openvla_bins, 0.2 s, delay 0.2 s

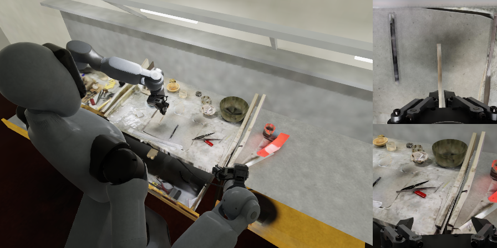R 172 172 882, 10 -18 98, 99 10 -8, 90. L -137 -59 1317, 7 53 84, -94 -25 24, 9. Camera 1009, 0 -67 -74

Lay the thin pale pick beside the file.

128 128 128 128 128 128 255 126 140 136 128 128 128 0
